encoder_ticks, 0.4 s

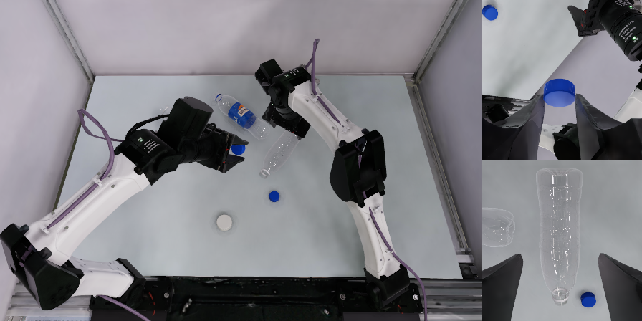R joints 30 134 128 -73 24 60, 441 -99 117, 38 -26 -89, -54 -84 2, 81. L joints -40 76 78 -47 -1 -102, 262 39 285, 55 -45 -70, 66 -29 70, 29. Camera -175 16 959, 52 2 -86, 1 -100 -2
2389,3569,3508,1222,2321,2730,81,1593,2911,2934,1510,2042,890,29

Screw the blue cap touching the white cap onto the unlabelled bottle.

2389,3569,3508,1222,2321,2730,80,1597,2885,2948,1560,2036,904,0
